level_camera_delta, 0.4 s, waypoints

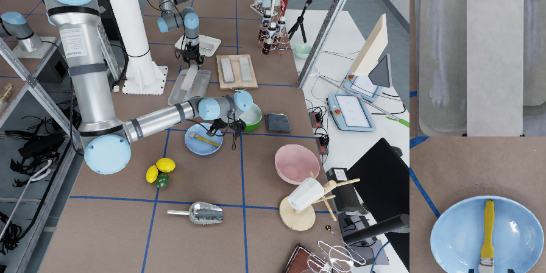R 29 887 641, -37 91 20, -48 0 -88, 40. L -70 937 1181, 0 100 -1, -97 0 23, 57. Camera 1007, 0 83 56, 100 0 0

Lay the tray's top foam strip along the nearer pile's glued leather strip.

R500500500500500500499 L448524456501500502497
